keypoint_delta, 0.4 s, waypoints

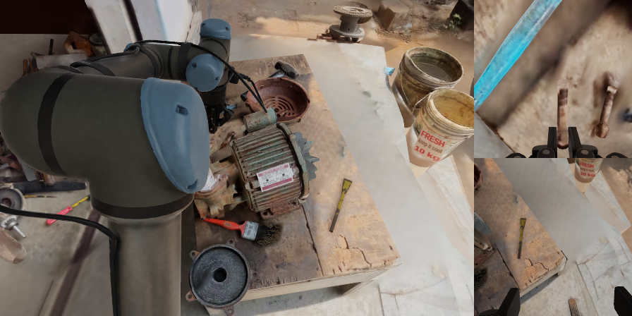R 340 342 108, 20 87 45, 91 0 -40, 87. L -77 731 601, -7 98 -16, 91 0 -42, 13. Camera 781, 0 83 56, 100 0 0

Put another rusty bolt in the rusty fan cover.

L522436550503504528526504513
